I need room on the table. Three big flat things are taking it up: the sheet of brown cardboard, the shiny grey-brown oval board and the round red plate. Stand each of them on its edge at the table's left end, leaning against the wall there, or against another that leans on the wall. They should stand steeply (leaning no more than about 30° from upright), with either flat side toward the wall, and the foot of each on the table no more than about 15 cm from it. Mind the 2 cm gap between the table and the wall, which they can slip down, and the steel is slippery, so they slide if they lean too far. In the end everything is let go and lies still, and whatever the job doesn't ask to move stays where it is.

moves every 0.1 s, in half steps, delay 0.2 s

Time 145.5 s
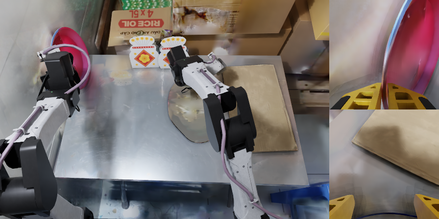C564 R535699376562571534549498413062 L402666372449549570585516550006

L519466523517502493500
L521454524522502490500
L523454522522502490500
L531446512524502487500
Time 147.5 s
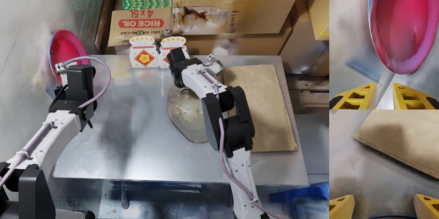C564 R535703378561571535549500413062 L413667356444554563582531548015

R506522487 L533436514533502479500
R506520487 L532438516531502480500
R506520487 L532438516531502480500
R504514489 L532438516531502480500
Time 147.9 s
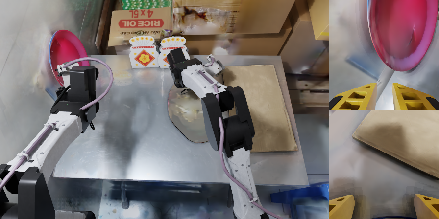C564 R535703378561571535549500413062 L414667355444553563582530548015

R503508495 L532436518531502480500
L526444517527502483500
L518458519522502486500
R502502498 L513472516514502489500
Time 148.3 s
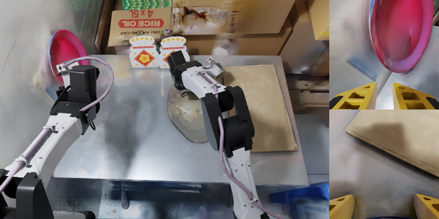C564 R535705376562571534550498413062 L416664355445551566583525550015

L510484510509502492500
L505490507
L503494504
hold
